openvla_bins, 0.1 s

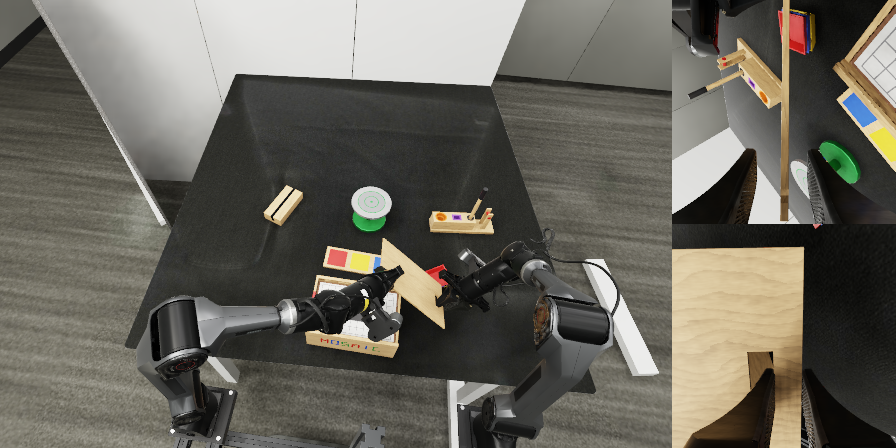R 271 203 972, -62 56 55, 77 57 28, 16. L 117 128 870, 56 -14 82, -65 54 53, 29. Camera 999, 2 -57 -82

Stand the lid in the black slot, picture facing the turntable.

128 128 128 128 128 128 0 130 127 132 128 128 128 72
